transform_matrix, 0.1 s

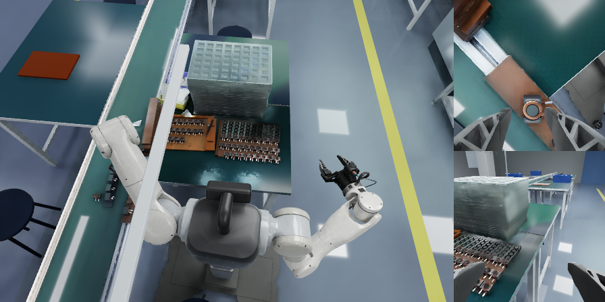R 355 -410 259, 90 35 -26, 36 -93 -1, 82. L 311 466 72, 5 -3 -100, -67 -74 -1, 34. Camera -195 -9 1243, 49 3 -87, 9 -100 2
right matrix: 0.248 0.363 0.898 0.355 0.089 -0.932 0.352 -0.410 0.965 -0.007 -0.264 0.259; gripper: 0.082
left matrix: 0.740 -0.671 0.047 0.311 -0.670 -0.742 -0.029 0.466 0.054 -0.010 -0.998 0.072; gripper: 0.034

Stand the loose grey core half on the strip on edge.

left matrix: 0.712 -0.669 0.215 0.293 -0.642 -0.744 -0.188 0.478 0.285 -0.005 -0.958 0.082
